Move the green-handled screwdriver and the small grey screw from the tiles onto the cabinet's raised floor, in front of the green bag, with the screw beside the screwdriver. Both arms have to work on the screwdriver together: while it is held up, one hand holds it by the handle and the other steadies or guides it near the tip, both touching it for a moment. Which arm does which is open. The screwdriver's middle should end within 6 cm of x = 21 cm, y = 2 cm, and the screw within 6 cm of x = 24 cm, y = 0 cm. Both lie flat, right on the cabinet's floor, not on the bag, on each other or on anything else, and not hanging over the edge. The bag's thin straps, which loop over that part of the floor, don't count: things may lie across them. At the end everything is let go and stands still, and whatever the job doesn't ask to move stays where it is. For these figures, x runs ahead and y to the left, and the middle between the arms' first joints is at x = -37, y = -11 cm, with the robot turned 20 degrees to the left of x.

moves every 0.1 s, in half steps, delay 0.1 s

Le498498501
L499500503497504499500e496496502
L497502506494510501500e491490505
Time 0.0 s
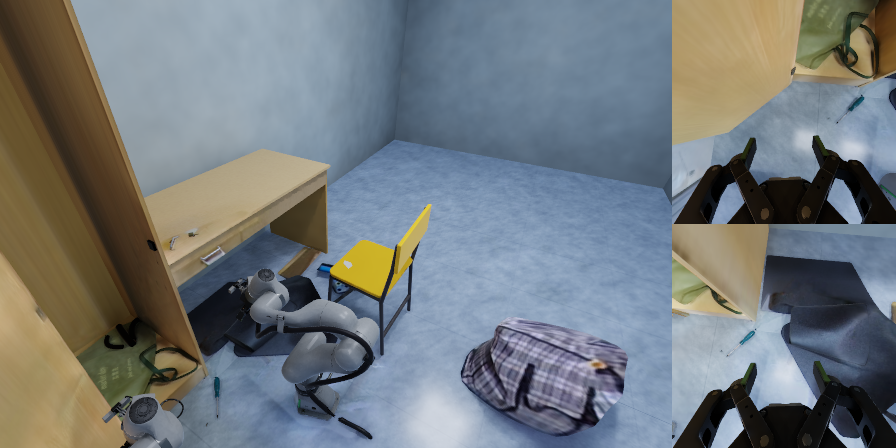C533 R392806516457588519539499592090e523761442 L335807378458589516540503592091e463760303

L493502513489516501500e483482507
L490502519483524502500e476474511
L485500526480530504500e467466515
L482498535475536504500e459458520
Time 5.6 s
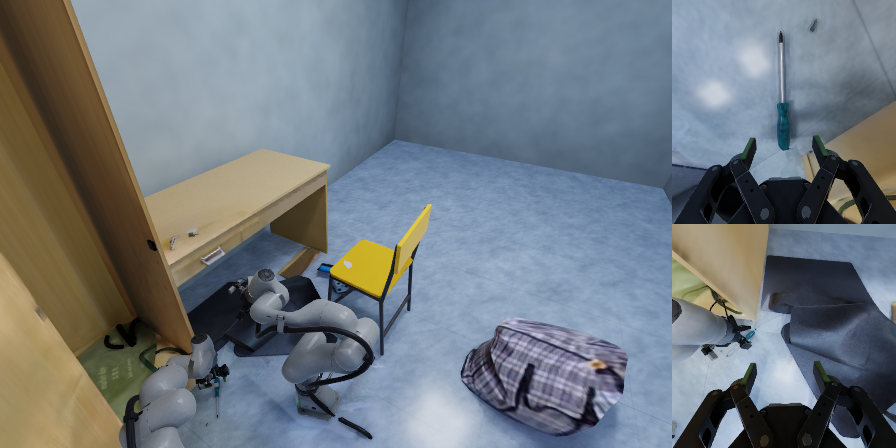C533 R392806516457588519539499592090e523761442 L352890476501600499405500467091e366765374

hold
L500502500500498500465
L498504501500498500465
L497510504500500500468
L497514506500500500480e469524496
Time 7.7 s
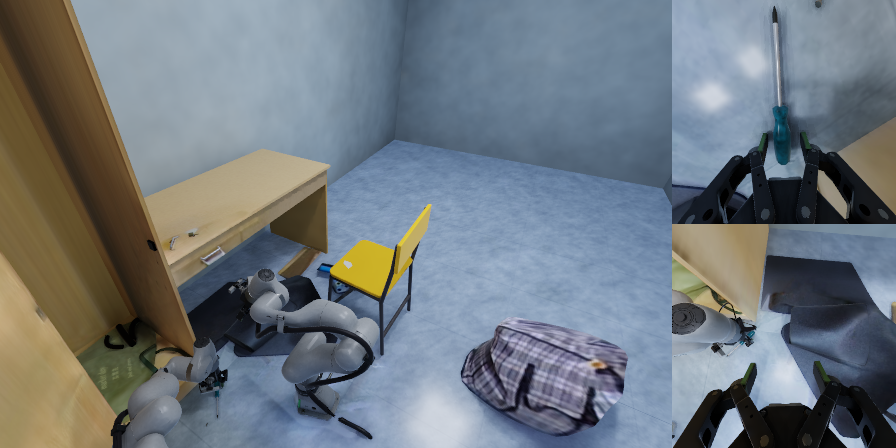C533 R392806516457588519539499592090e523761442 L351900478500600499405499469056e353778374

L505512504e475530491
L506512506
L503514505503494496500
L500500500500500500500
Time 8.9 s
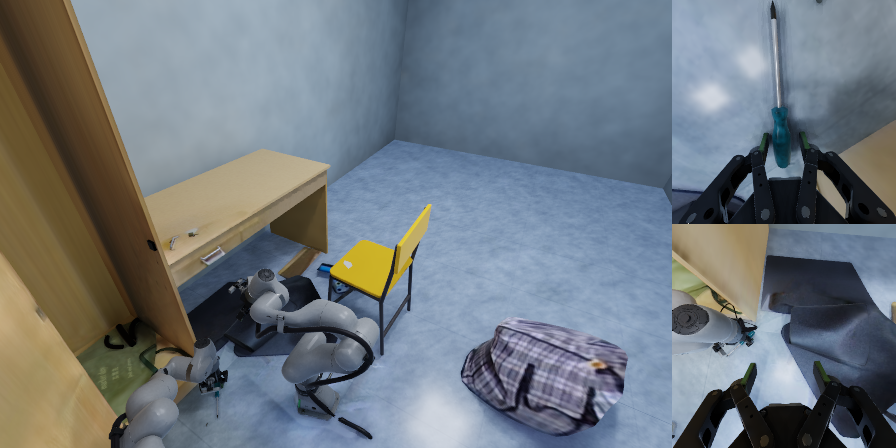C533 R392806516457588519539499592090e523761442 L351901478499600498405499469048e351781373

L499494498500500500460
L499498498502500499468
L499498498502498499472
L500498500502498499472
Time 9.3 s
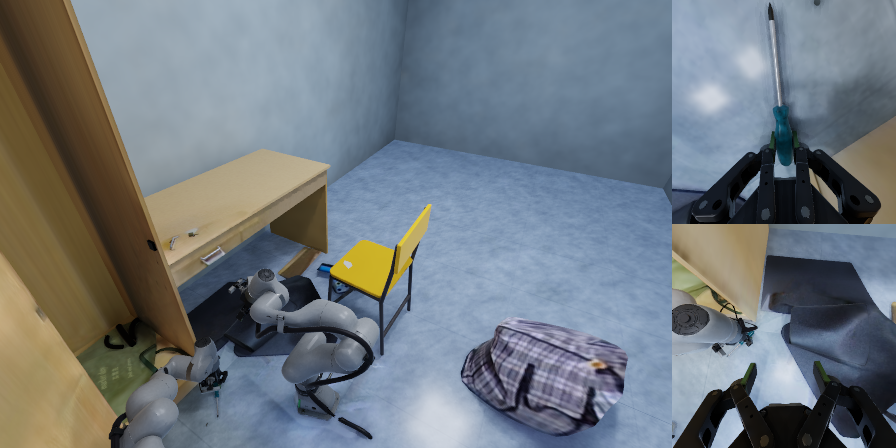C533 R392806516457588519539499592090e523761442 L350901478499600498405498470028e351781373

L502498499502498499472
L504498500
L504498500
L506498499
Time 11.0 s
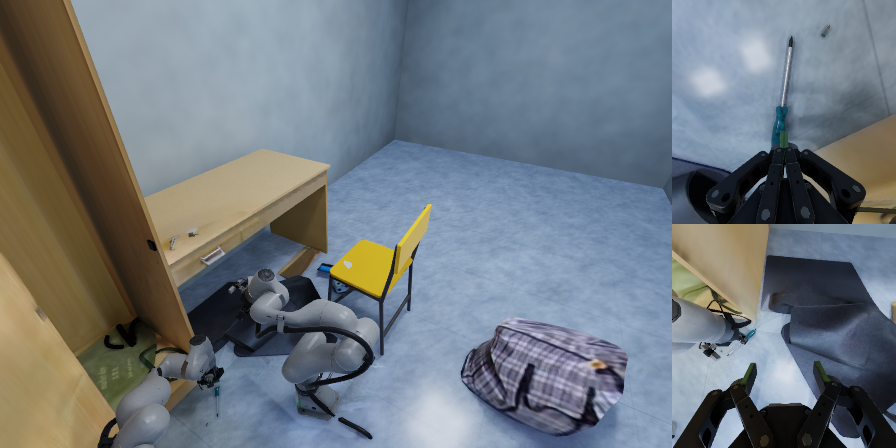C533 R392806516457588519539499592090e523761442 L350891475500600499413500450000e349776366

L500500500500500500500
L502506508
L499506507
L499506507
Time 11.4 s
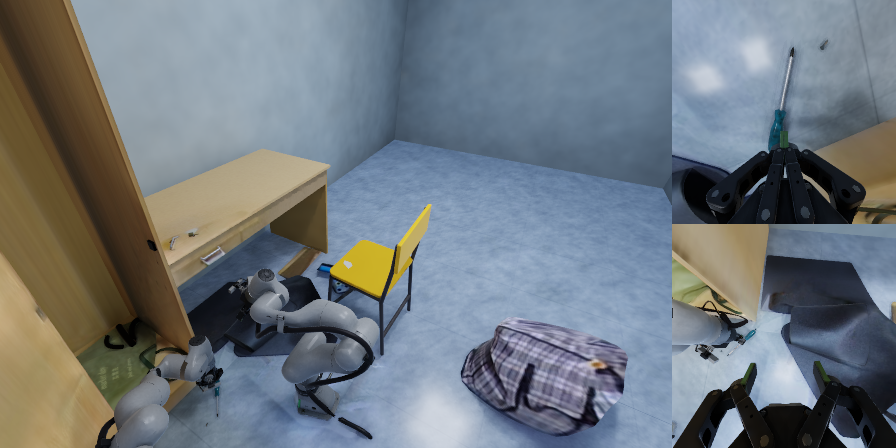C533 R392806516457588519539499592090e523761442 L350889473500600499415499448000e350774365

L499506507e497508504
L499504507e497508504
L499502507
L499500507
L498500508
L498500505
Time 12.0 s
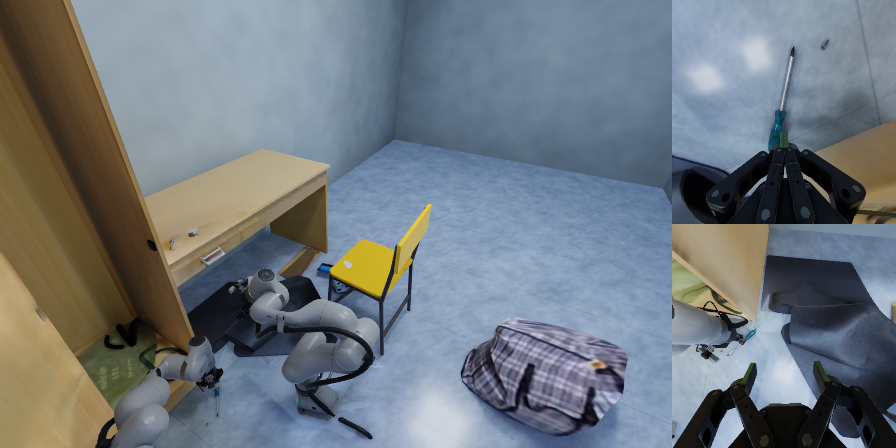C533 R392806516457588519539499592090e523761442 L350890473500600499415499448000e350775365

L498500505
hold
hold
hold
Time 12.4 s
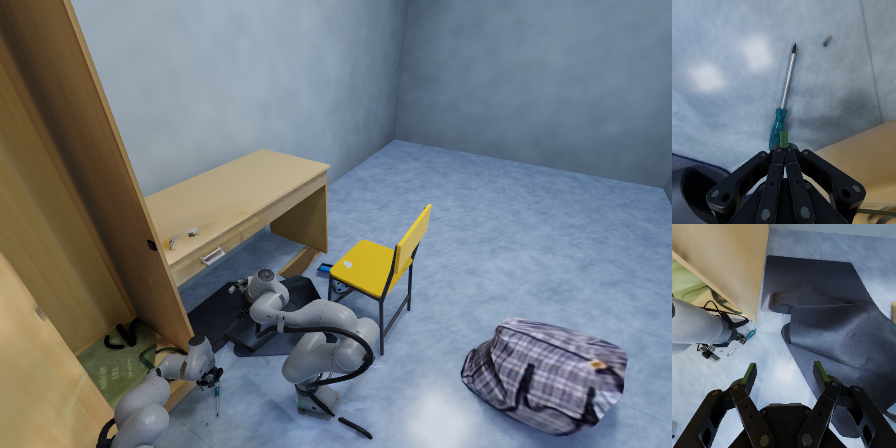C533 R392806516457588519539499592090e523761442 L350890474500600499415500447000e349775365

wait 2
L499500498498502501500
L500502500498504501500
L502502504500512500540
L502504508500518500540
L502506512500524500540
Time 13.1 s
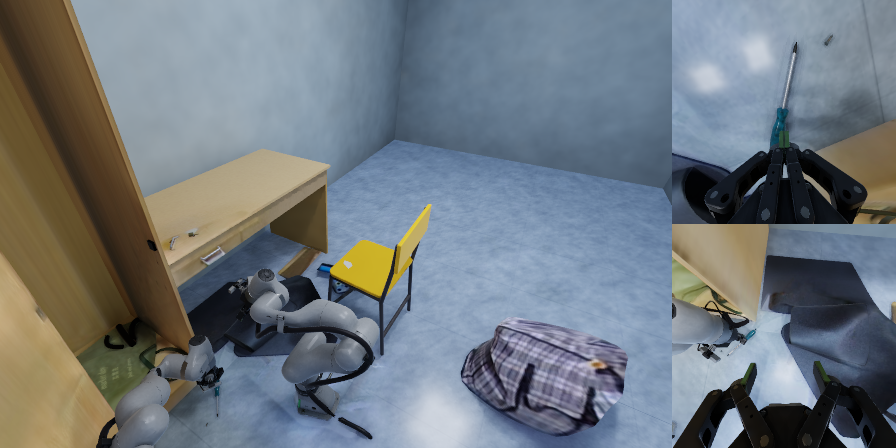C533 R392806516457588519539499592090e523761442 L350890474500600500414500449008e349776366

L503508514500526500540
L502508512500522500540
L502506512499522498532
L502506512499524498522
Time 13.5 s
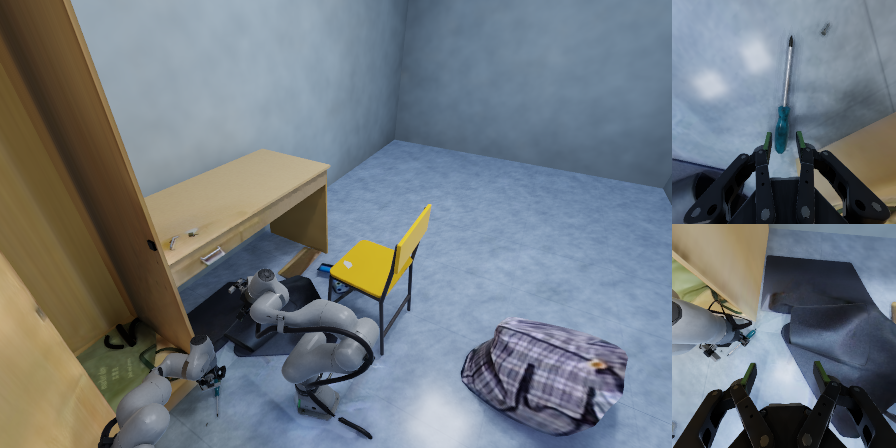C533 R392806516457588519539499592090e523761442 L351891476500600500410500457048e349777367

L500504509500520500512
L500502509500518500500e483528498
L500500504500512500500e482524496
L502498504499508498500
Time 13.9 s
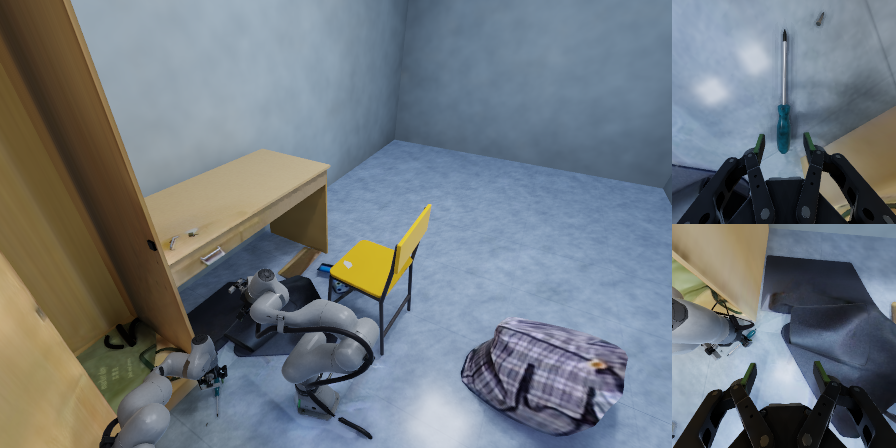C533 R392806516457588519539499592090e523761442 L351892478500600500407500464066e349779368

L500498500501506497500
L497496499
L496494497
L498496496
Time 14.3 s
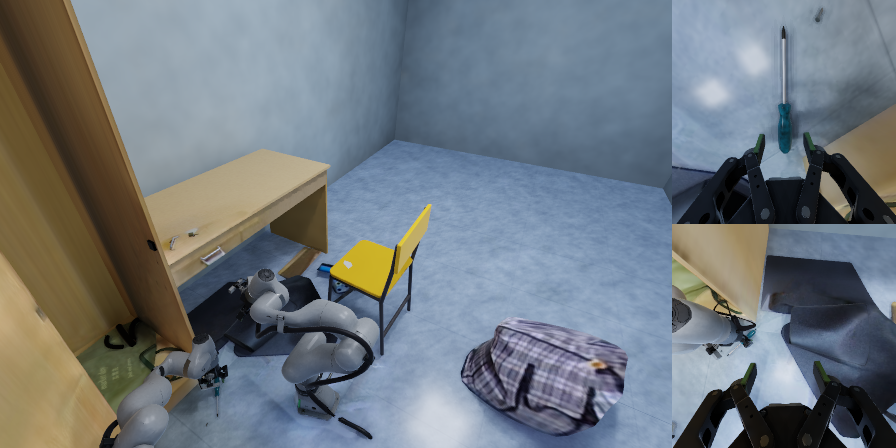C533 R392806516457588519539499592090e523761442 L352892478500600500406500467066e347781368

hold
hold
L504500500
L504500498
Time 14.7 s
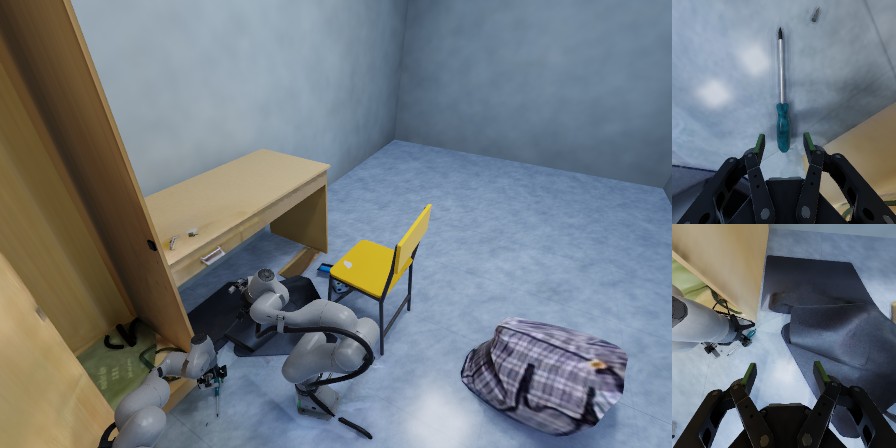C533 R392806516457588519539499592090e523761442 L351892478501600500405501467066e346781367

hold
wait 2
L502504499498500501490
L502506499498500501490
L503512501498502501493
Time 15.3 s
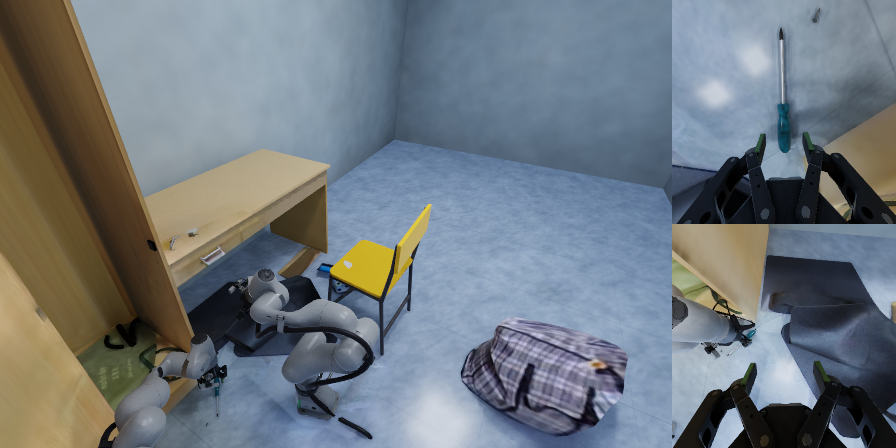C533 R392806516457588519539499592090e523761442 L351892478501600500405501468059e346782367

L502516504
L502518504e491522505
L500522504e488526504
L501522506
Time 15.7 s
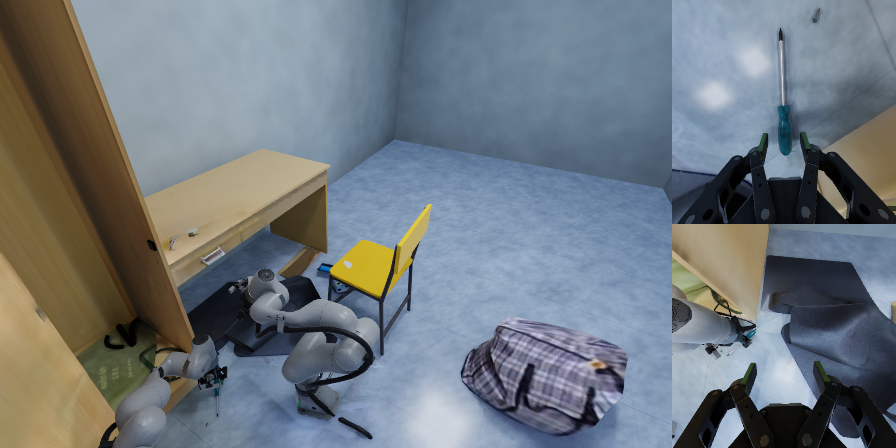C533 R392806516457588519539499592090e523761442 L352894478500600499405500469056e346783367

L500518509
L498518508
L496518509
L496516509502494499500
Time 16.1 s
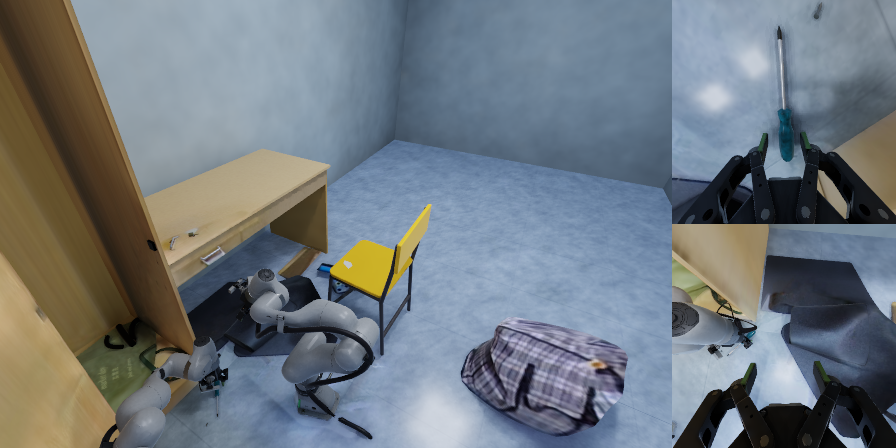C533 R392806516457588519539499592090e523761442 L352897477500600499404500471056e345785368

L496518509502494499500e489526501
L494520510502494499500e489528501
L496518509502494499500
L498518508501494497500
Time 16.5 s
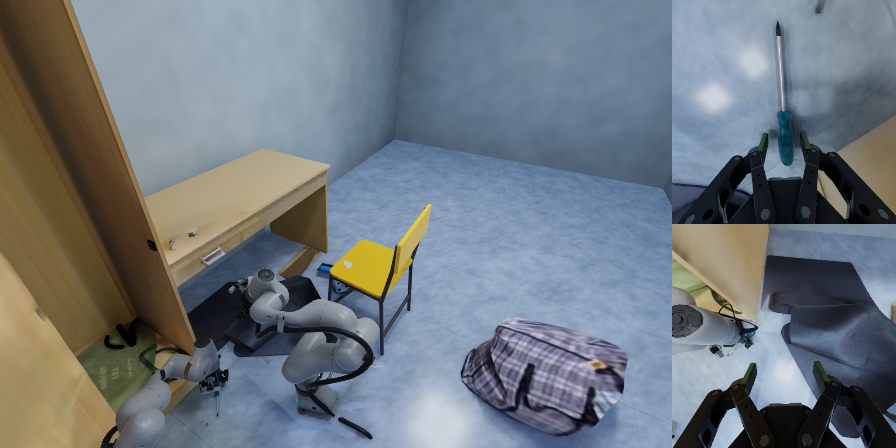C533 R392806516457588519539499592090e523761442 L352899477500600499404500471056e344787368

L498518508502494499500
L498512508502494499500
L496514509502494499500
L496514509502494499500e491524500
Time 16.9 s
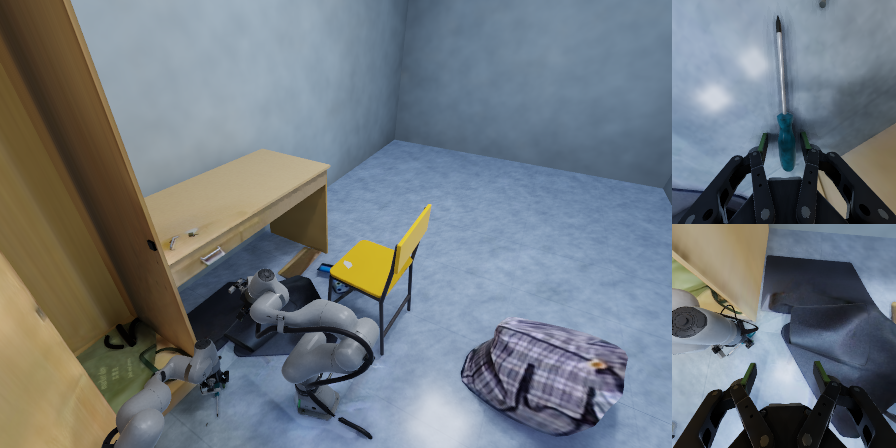C533 R392806516457588519539499592090e523761442 L353901477500600499404500471056e343789368

L495516507502494499500e491526500
L495520507502494499500
L497524506501492497500
L500500500500500500500
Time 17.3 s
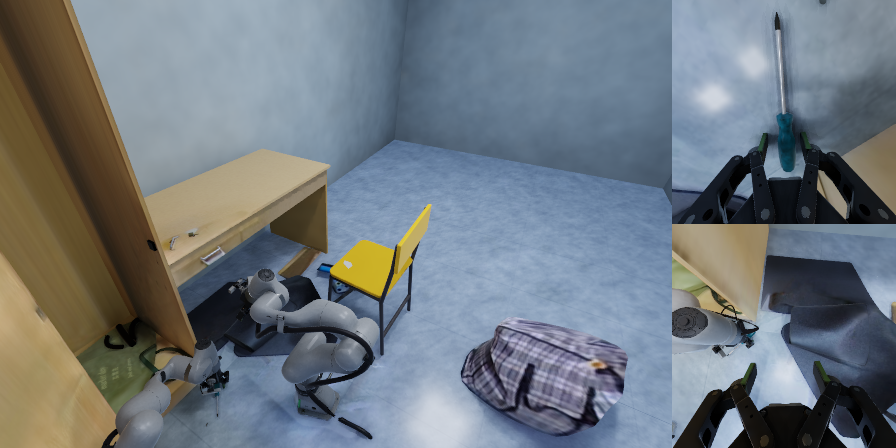C533 R392806516457588519539499592090e523761442 L352902478500600499404500472056e343790368

hold
hold
hold
hold
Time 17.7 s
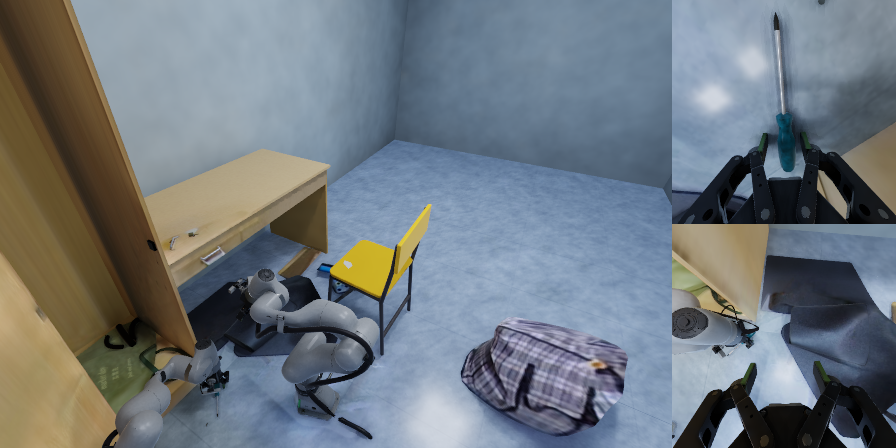C533 R392806516457588519539499592090e523761442 L352902478499600499404499472056e343791368

hold
L500496500
L500492500
L500492500500498500460
L500494500500498500460
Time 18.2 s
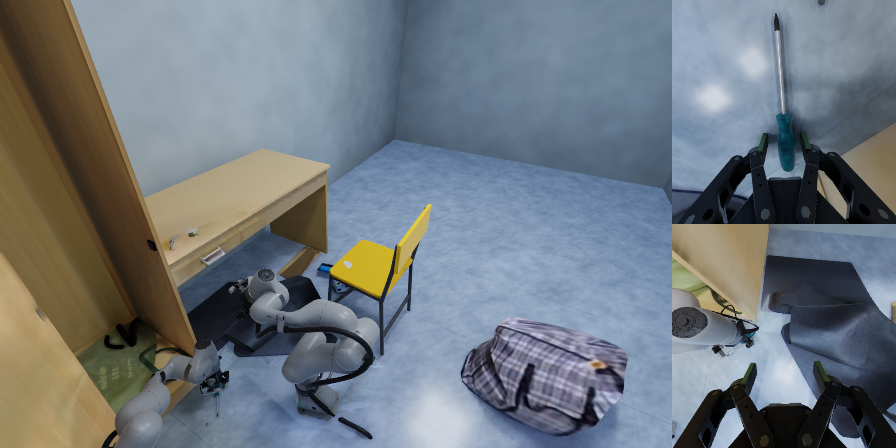C533 R392806516457588519539499592090e523761442 L352901478500600499404500472055e342791367

L500496500500500500460
L500496500500500500460
L500498500500500500468
L500498500500500500473
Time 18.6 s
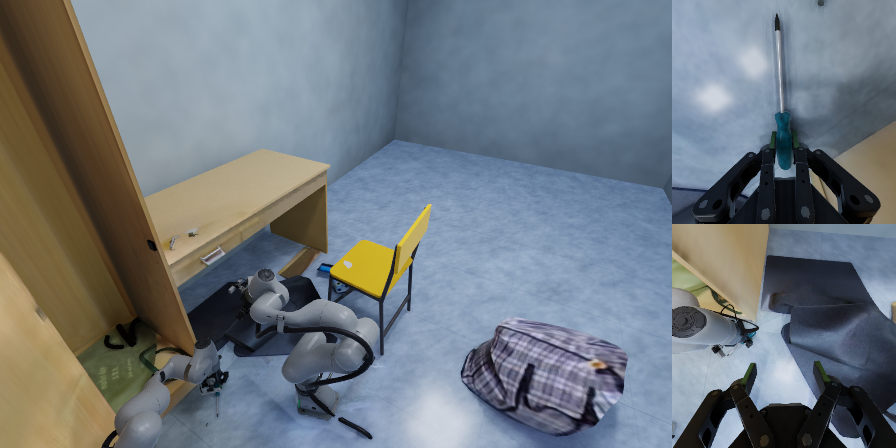C533 R392806516457588519539499592090e523761442 L352901478500600499404500472027e342791367

L500498500500500500473
L500498500500500500473
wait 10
L500492500
L500484500
L500468496500496500490
L497452490500490500490
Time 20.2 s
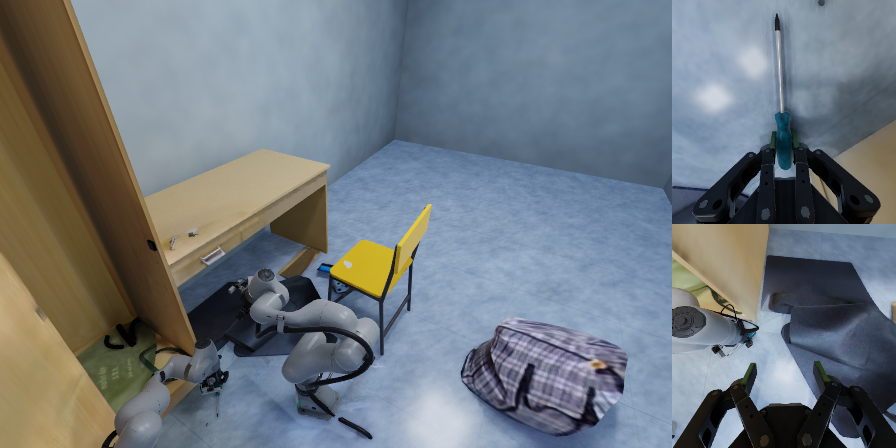C533 R392806516457588519539499592090e523761442 L353900478500600500404500472027e342791367

L495444478498480501490
L495442466498470501490
L497448452496460502490
L497456445496452502490
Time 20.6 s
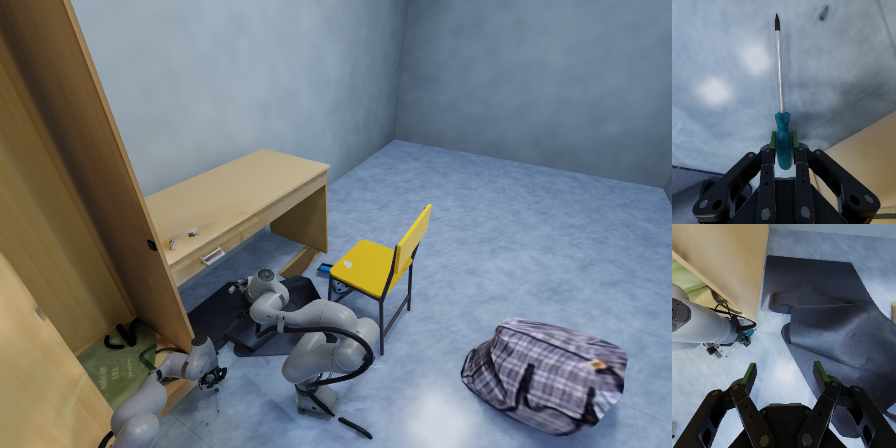C533 R392806516457588519539499592090e523761442 L352893477502600501407502463027e342787364

L496462438496448502490
L498464437497446504490
L499462439497444504490
L500460441499442503490
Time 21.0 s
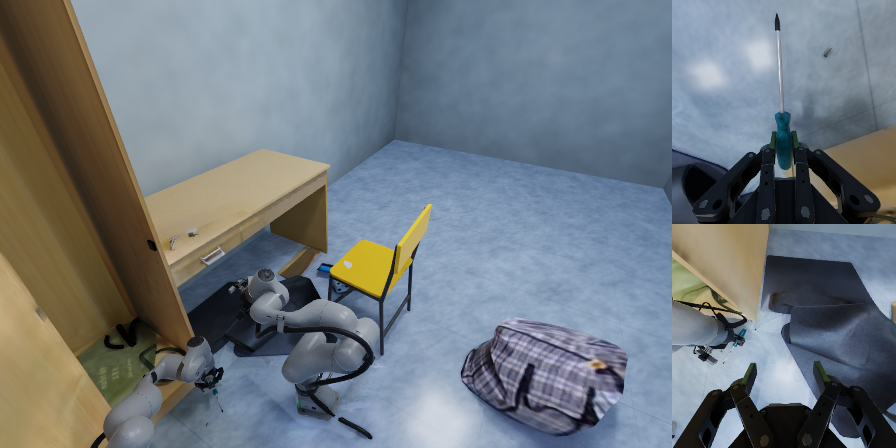C533 R392806516457588519539499592090e523761442 L351888470502600499419501441027e342781359

L499460444499442503490
L497460445502442504490
R498502496497502499500 L498462446502444504490
R495506491495506498500 L498462446502444504490
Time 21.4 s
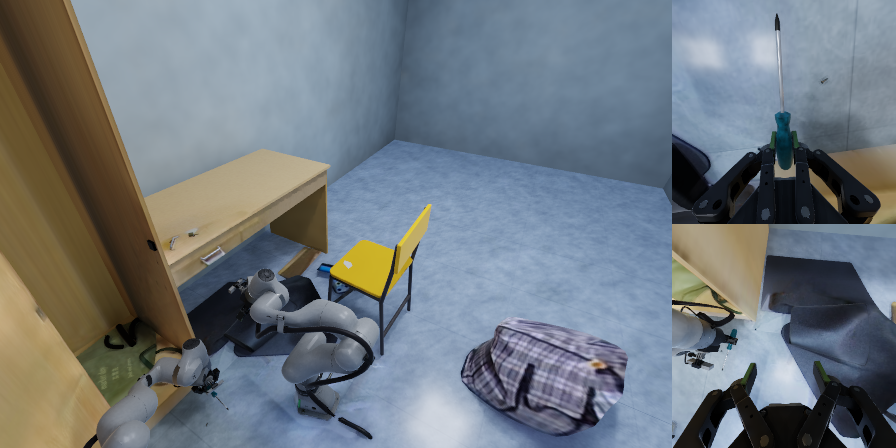C533 R392806516457588519539499592090e523761442 L351883463503600499439501421027e343774352

R489514479488516495477 L497460445500442504490
R481522465479524491477 L497460445500442504490
R474530452473532487480 L497458447500442504490
R471532445468536483491 L497458447500442504490
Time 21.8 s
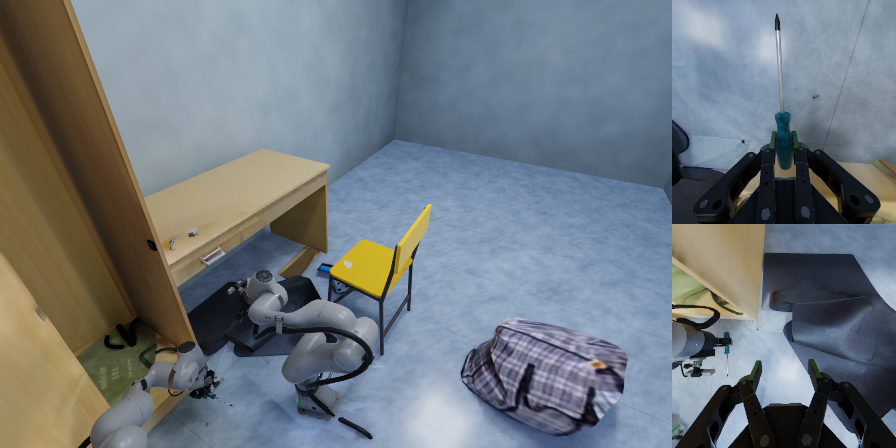C533 R391808513459590518546503589072e521760442 L350878456503600499464500407027e346768346

R466530446465540482500 L498460449503444505490
R464528447464542481500 L496462450503444505490
R463528445463542481500 L495468448501444506490
R462528446462544480500 L495472448500444504490
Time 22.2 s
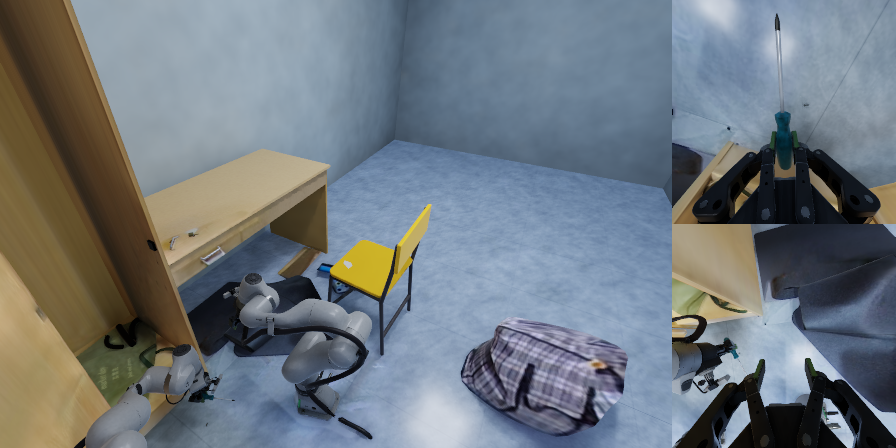C533 R387814504468594510562513578067e515754443 L350873449504600500490500400027e350761340

R463528445462544480500 L496474450500442504490
R463526447462544480500 L496476450501442506490e569436472
R463526447463544481500 L494478451501442506490e573438474
R464526447464544481500 L494478451499442507490
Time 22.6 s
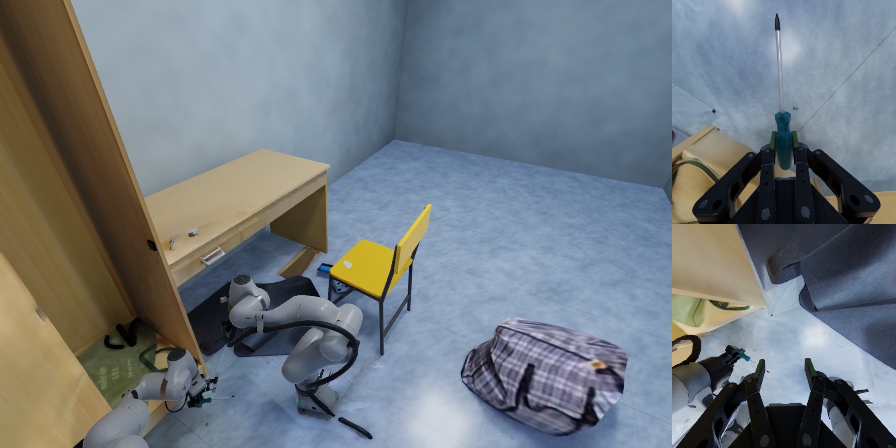C533 R382819495476597498577520560067e507748445 L350871442505600500519499402027e355755334

R464526447464544481500 L492478452499442507490
R463526445462544480500 L491478455500442509490
R463526445462544480500 L491480455500442509490
R463526445462544480500 L491480455500442509490
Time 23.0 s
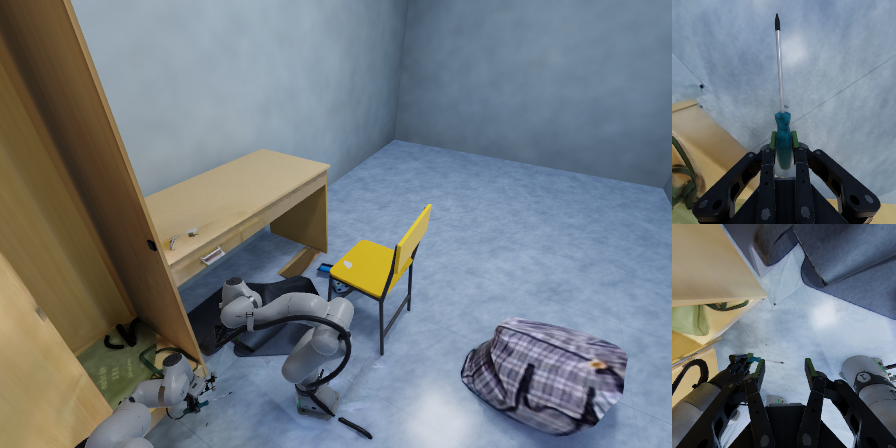C533 R378824487481597485589523539067e499743448 L349868435504600500545498411027e362749330

R463526445464544479500 L491482455501442506490
R462526443464544479500 L491482457501442506490
R463526440462544480500 L492482459501444506490
R463526440462544480500 L491482462501444506490
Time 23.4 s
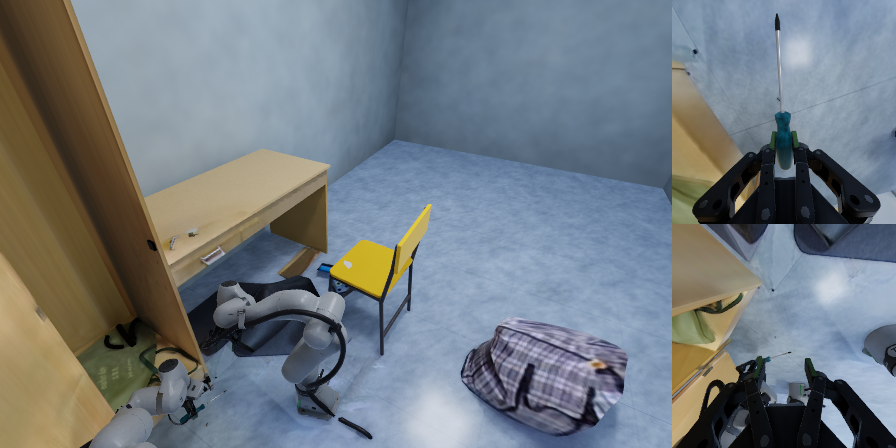C533 R373829479484595472597521515067e491739452 L349866427504600499568497427027e369745325

R461526441463544481500 L492482464503444505490
R461526441463544481500 L491482466503444505490
R459526440464542481500 L494482472505446504490
R457528441465542482500 L494480476505450504490
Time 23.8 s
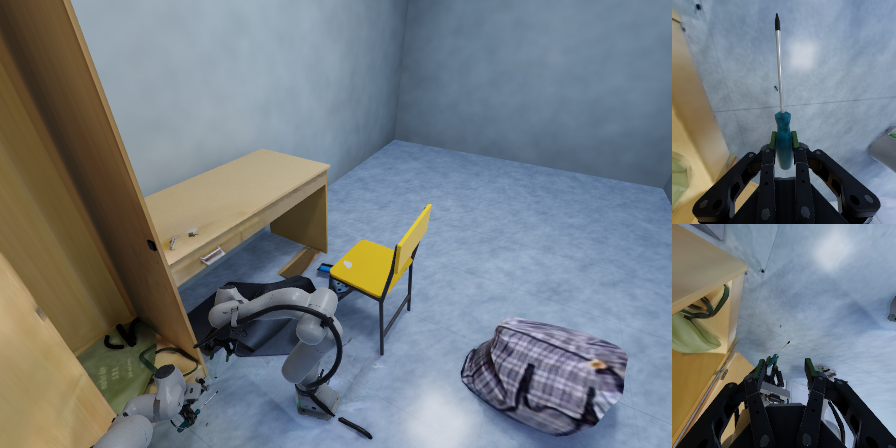C533 R369834470485589458599513492067e485737454 L348864419502600498586497448027e374742320

R455540438471538484500 L495482487505462504490
R456552435475534486500 L496482497505472502490
R467546447483524489500 L498484508505482502490
R473558451489516492500 L499484514505488502490
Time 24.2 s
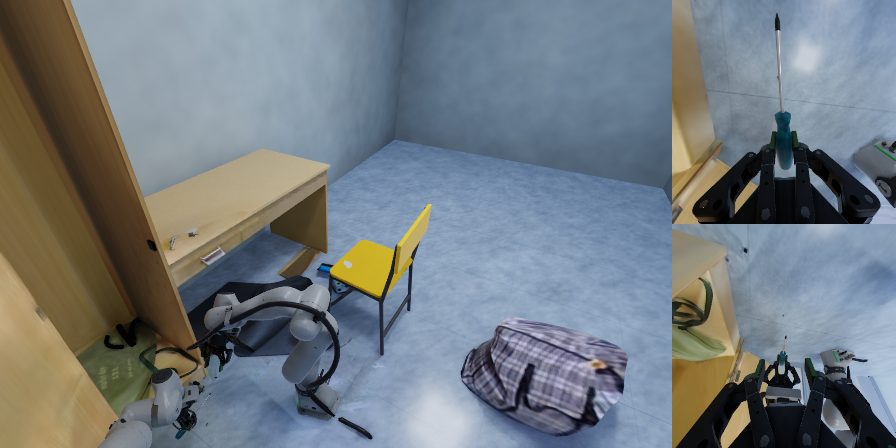C533 R364840461482584448597504474067e478736457 L347864414501600498594498465027e377741316

R475564450493512495500 L500482516507494501490
R478564451494510497500 L498482517507496501490
R481566449495506496500 L498482517507496501490
R482562455496504497500 L497484515505496502490
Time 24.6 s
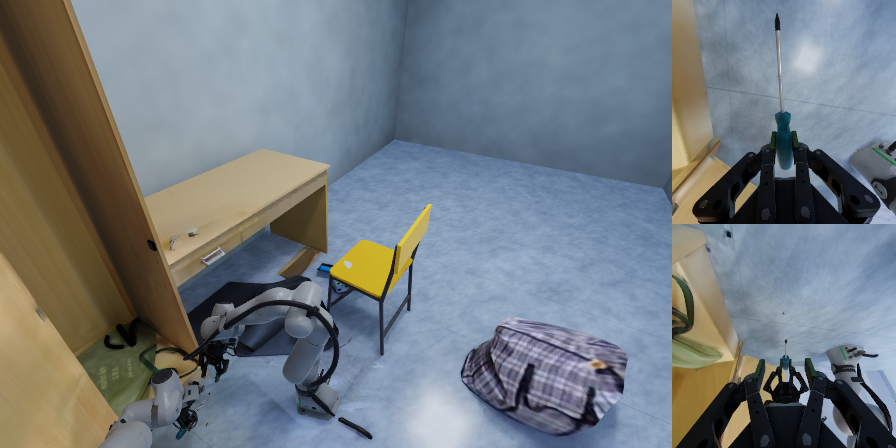C533 R361848454482582446595501469067e472735460 L348864415501600498594498467027e377741316

R484556461 L498488513
R487546471 L496492509
R488538477 L497496506
R490532481 L495498503
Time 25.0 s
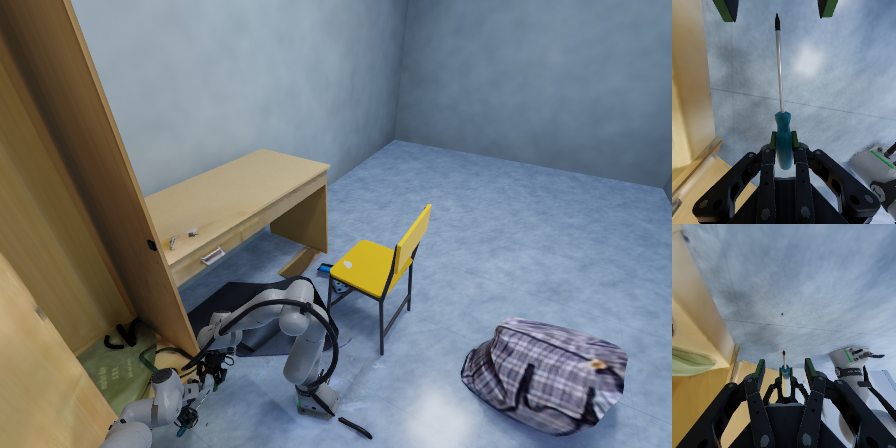C533 R359856449483582446595499468067e465735462 L348862416501600500595499468027e378741315

R490526481 L496498502
R491522482
R491520482
R491516487
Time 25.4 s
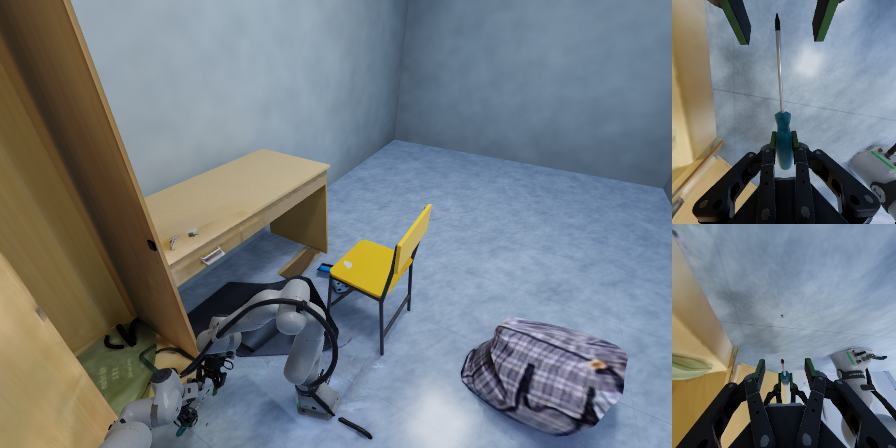C533 R358860447483582445595499468067e462735463 L347862416501600501595499469027e378741315

R491516487
R491518487
R491514487
R492510489
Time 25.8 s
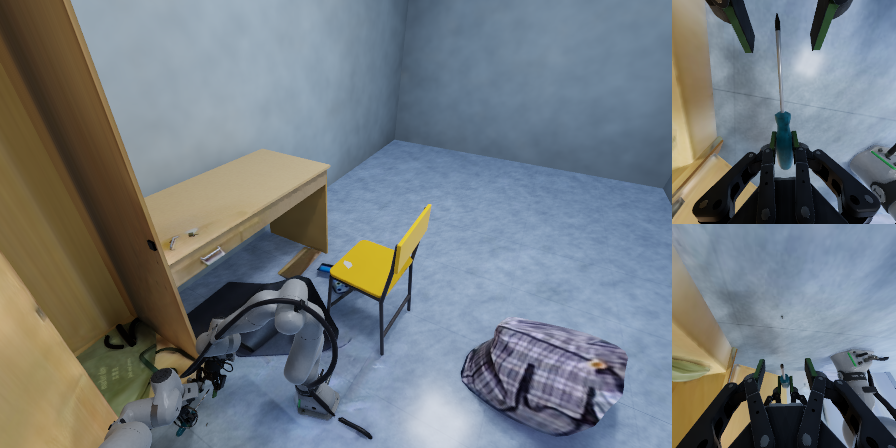C533 R358862446483582445595499468067e460735463 L347862416501600501595500469027e378741315

R491506491
R490502494
R490502494
R493502495
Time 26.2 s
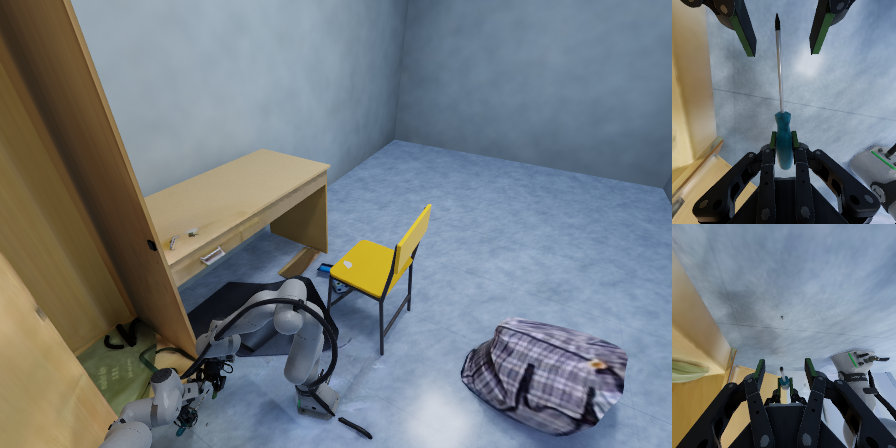C533 R358863445482582445595499468067e459735463 L347862416501600501595500469027e378741315

R494502497
R496500497
hold
hold
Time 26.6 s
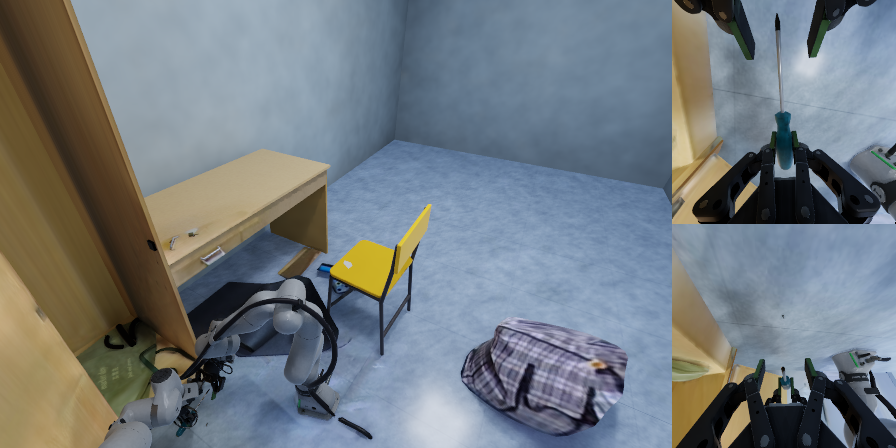C533 R357863444482582445595500468067e459735463 L347862416501600501595500469027e378741315

hold
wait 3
R501500502500500500460
R501500502500500500460
R501500502500500500460
